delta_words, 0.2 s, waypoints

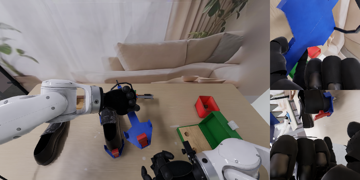R 53 469 91, -38 86 35, 91 28 31, 38, tips -19 -126 203, 2 -175 207, -4 -124 119, -5 -129 104, 21 -117 96. L -28 380 271, 11 97 20, 91 -18 37, 29, tips -19 138 204, 4 168 192, -4 128 108, 4 136 94, 15 128 80. Camera 622, -1 72 70, 100 1 0

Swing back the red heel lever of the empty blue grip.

R right 14 down 11 away 2 tipaway 5 tipright 6 open 2t500500500i500500500m500500500r500500500l500500500 L right 18 down 53 near 1 tipnear 1 tipleft 3 close 29t500500500i500500500l500500500
